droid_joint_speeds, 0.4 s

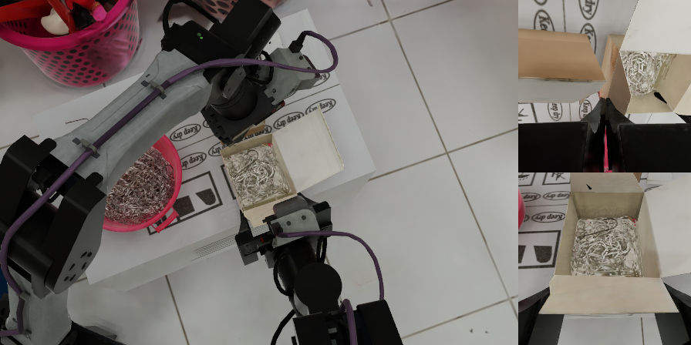R joints 34 116 17 85 -10 -2, 304 17 25, 70 67 -23, 69 -72 0, 82. L joints -14 117 91 -55 16 22, 374 98 69, 8 -29 -95, -60 -78 19, 0. Camera 148 -29 966, 20 8 -98, 38 -92 0

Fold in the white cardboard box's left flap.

[0.00, 0.00, 0.00, 0.00, 0.00, 0.00, 0.12, -0.06, -0.05, -0.15, 0.12, -0.01, -0.07, 1.00]
